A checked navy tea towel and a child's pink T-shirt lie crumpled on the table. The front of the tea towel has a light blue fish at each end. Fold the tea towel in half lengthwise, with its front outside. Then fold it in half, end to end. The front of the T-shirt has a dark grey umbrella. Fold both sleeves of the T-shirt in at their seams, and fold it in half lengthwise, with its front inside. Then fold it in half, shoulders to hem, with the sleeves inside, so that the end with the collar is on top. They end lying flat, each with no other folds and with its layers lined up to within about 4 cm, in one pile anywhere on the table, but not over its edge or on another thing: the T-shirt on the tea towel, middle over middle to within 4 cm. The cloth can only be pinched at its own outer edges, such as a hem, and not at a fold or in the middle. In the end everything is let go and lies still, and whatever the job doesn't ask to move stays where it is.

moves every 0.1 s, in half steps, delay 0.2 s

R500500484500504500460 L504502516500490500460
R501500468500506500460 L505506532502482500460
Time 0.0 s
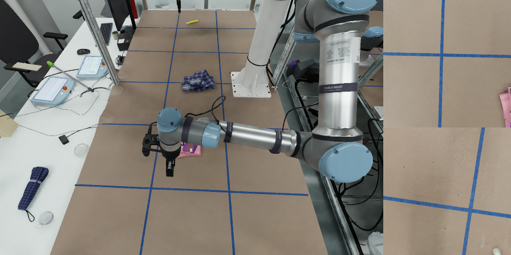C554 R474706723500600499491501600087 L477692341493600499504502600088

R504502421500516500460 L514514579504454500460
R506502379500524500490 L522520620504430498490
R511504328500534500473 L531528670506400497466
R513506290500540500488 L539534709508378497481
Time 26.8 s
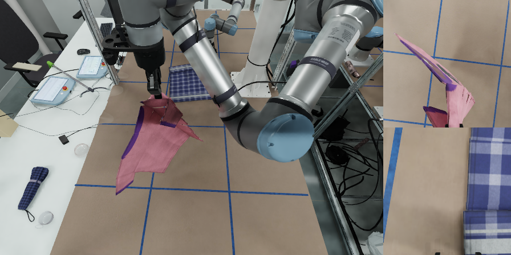C554 R532744588500600501401500488044 L474604357500600500494500600012

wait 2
R500490500
R500480500
R492456497500510500500
R481434494500520500500
R454420480500550500500
R429412469500576500500
R397422454500610500500
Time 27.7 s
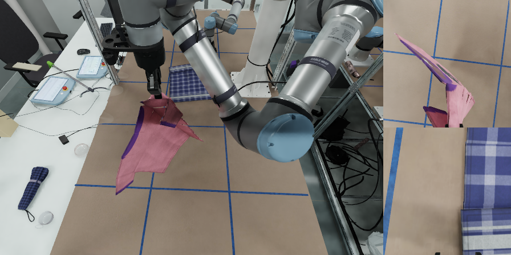C554 R532740587500600501400500491044 L474604357500600500494500600012

R372434442500636500500
R353456436500654502500
R343476433500666500500
R347494435500660500500
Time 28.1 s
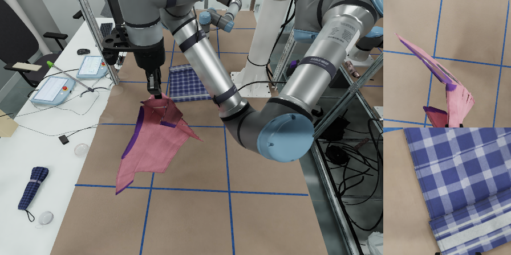C554 R521731582500600500405500531044 L474604357500600500494500600012

R355506438500652500500
R383510451500622500500
R408512461500596500500
R439508476500562500500
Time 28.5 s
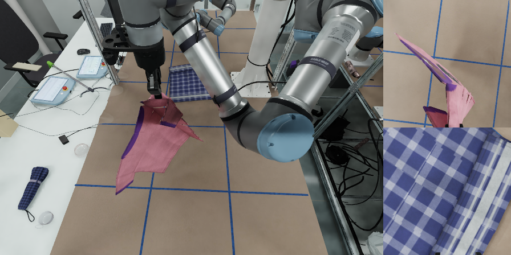C554 R503730574500600500445500583044 L474604357500600500494500600012

R464506485500538500500
R479502492500520500500
R490500497500510500500
R494498499
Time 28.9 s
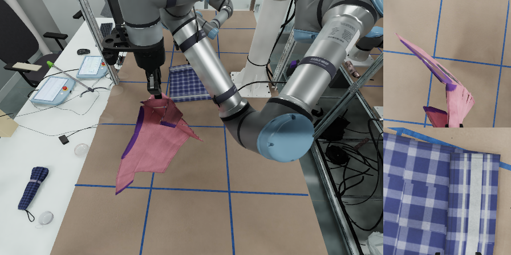C554 R495731571501600500473500596044 L474604357500600500494500600012

R496498498
hold
hold
hold
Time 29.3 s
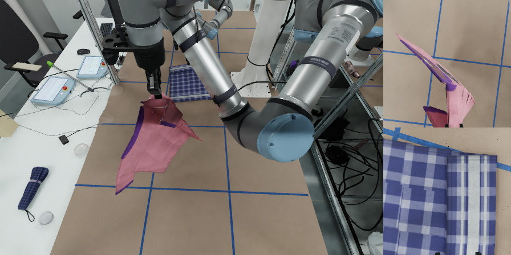C554 R494731570501600500476500597044 L474604357500600500494500600012

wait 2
R502520498
R501538494
R503566490
R505590485
R505584487
R505570489
